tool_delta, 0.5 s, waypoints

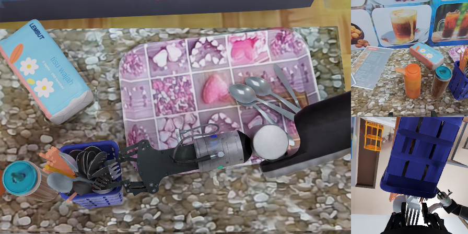R -97 766 113, -98 3 -21, 21 23 -95, 29. L -392 701 -61, 0 58 82, 100 2 -1, 69. Camera 959, 0 97 26, 100 0 0

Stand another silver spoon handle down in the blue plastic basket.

R503494446498512508501
